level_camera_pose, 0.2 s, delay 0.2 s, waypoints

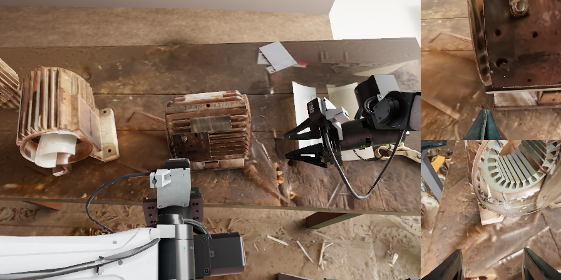R 152 466 221, -91 42 3, 10 14 99, 49. L -97 459 148, -14 47 87, 99 12 10, 0. Camera 554, -5 89 46, 100 5 0
R538616305409542503510514599049 L476615287486547587599512510000

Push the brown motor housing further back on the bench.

R532618307405531492491501600048 L483616286486538592599501515000
